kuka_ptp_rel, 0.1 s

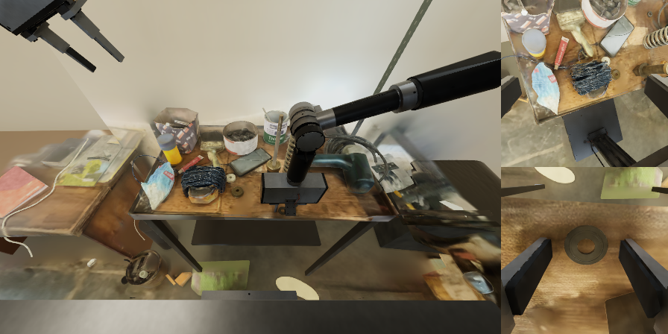R joints 25 86 -21 -101 108 67 -90, 406 -107 15, 7 0 -100, 0 100 0, 43. L joints -82 56 51 -98 -155 71 -24, 523 290 390, 29 -35 -89, -24 -93 29, 82. Torso joints 552. Base. Head 0 48. Camera 144 -2 496, 67 0 -74, 0 -100 0

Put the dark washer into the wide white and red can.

R: PTP_REL {A1 -0.07, A2 0.02, A3 -0.07, A4 0.00, A5 -0.06, A6 -0.05, A7 0.03}
R: GRIP(41.6)
L: GRIP(81.8)
